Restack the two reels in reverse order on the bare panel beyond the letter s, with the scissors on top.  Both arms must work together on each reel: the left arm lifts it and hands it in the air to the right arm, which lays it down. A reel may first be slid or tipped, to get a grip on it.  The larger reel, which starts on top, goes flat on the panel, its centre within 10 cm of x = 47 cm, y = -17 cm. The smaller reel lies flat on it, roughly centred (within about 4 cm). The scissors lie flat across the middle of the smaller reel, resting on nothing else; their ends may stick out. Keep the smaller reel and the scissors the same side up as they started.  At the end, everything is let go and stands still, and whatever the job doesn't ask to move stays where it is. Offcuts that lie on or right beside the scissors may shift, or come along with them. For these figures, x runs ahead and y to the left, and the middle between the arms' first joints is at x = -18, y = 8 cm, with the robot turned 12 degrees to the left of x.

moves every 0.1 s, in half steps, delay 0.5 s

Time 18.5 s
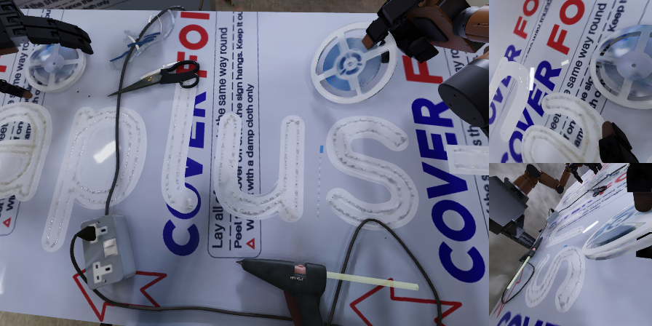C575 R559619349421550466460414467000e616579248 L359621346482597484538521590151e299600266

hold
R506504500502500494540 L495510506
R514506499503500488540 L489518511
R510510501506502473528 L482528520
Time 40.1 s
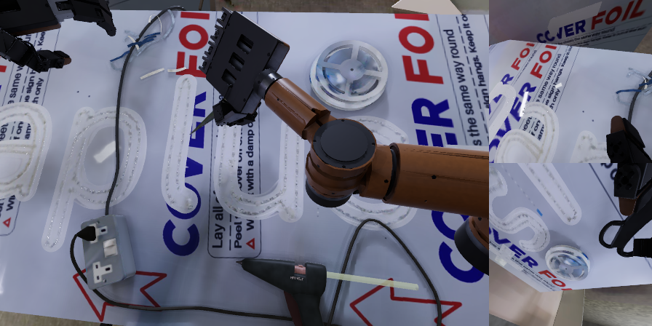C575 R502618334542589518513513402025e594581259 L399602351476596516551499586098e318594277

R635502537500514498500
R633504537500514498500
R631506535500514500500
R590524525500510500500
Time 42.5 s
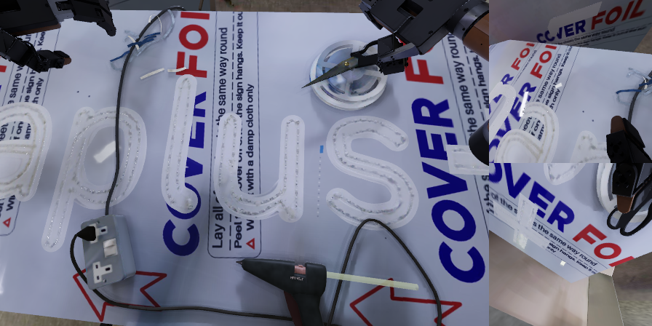C575 R575606347544589508492513401066e634563238 L399602351476596516551499586098e318594277

hold
hold
hold
hold
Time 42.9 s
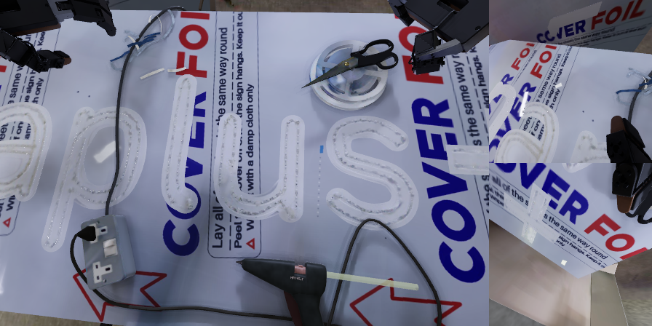C575 R581603344544589508492513401066e639558232 L399602351476596516551499586098e318594277

hold
hold
hold
hold
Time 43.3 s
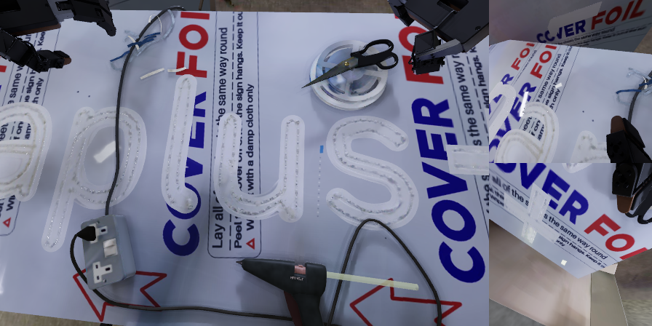C575 R581603344544589508492513401066e639558232 L399602351476596516551499586098e318594277

hold
hold
hold
hold
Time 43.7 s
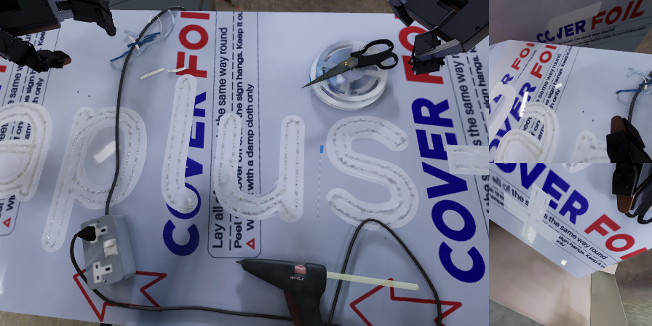C575 R581603344544589508492513401066e639558232 L399602351476596516551499586098e318594277

done
